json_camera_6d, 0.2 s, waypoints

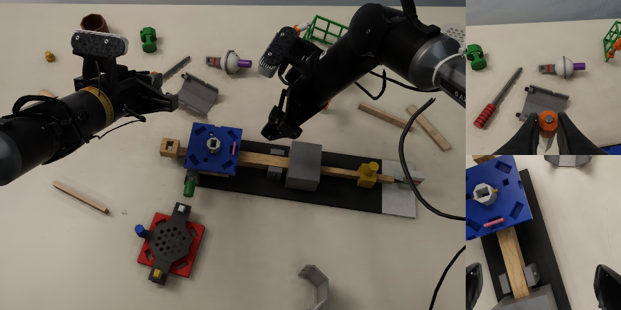R 77 -69 677, -44 34 83, 46 -71 53, 90. L -129 -119 663, 38 -41 83, 92 22 -32, 15. Camera 705, 1 -44 -90
{"right": {"position": [0.077, -0.069, 0.677], "rotation": [-0.774, -0.614, -0.155, 0.458, -0.712, 0.532], "gripper": 0.090}, "left": {"position": [-0.129, -0.119, 0.663], "rotation": [0.049, -0.884, -0.465, 0.924, 0.217, -0.315], "gripper": 0.015}}

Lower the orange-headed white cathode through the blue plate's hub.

{"right": {"position": [0.077, -0.069, 0.677], "rotation": [-0.776, -0.612, -0.152, 0.459, -0.714, 0.530], "gripper": 0.090}, "left": {"position": [-0.047, -0.067, 0.630], "rotation": [0.361, -0.714, -0.600, 0.647, 0.655, -0.390], "gripper": 0.000}}
